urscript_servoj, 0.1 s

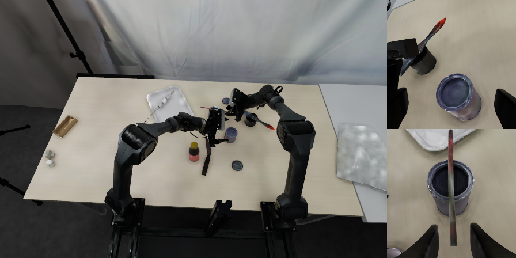R joints 6 130 -96 47 60 -97, 468 -117 93, 12 63 -77, 98 -19 0, 30. L joints -36 117 -73 86 -35 -35, 346 -94 112, 21 -84 -49, -92 -1 -38, 87. Camera -148 30 931, 52 2 -86, 4 -100 0
servoj([0.1042, 2.2688, -1.6833, 0.8228, 1.0397, -1.7016]) # right
rq_move(179) # right
servoj([-0.6321, 2.0365, -1.2673, 1.5062, -0.6038, -0.6067]) # left
rq_move(32) # left

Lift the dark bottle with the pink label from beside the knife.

servoj([0.0945, 2.2360, -1.6923, 0.8019, 1.0751, -1.6825]) # right
rq_move(178) # right
servoj([-0.7435, 1.9412, -1.2004, 1.5395, -0.3775, -0.5147]) # left
rq_move(31) # left
